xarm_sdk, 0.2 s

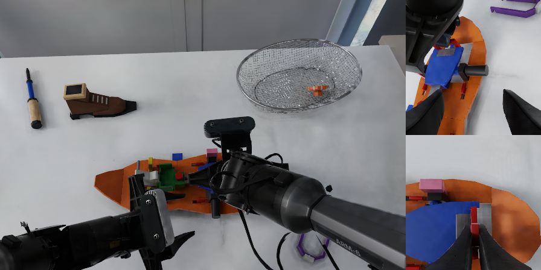R 374 -79 82, 50 -7 -86, 3 -99 10, 6. L 286 24 93, 42 -72 -56, -89 -21 -40, 60. Camera 83 -6 643, 56 -2 -83, -3 -100 0
right.set_servo_cartesian([374.2, -78.9, 82.4, 173.5, -29.8, 4.8])
right.set_gripper_position(55)
left.set_servo_cartesian([286.2, 24.0, 92.9, -144.4, -46.8, -104.3])
left.set_gripper_position(510)

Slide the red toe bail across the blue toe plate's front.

right.set_servo_cartesian([373.2, -77.3, 82.9, 169.5, -29.6, 6.8])
right.set_gripper_position(0)
left.set_servo_cartesian([286.2, 35.9, 96.9, -144.8, -45.8, -103.6])
left.set_gripper_position(512)
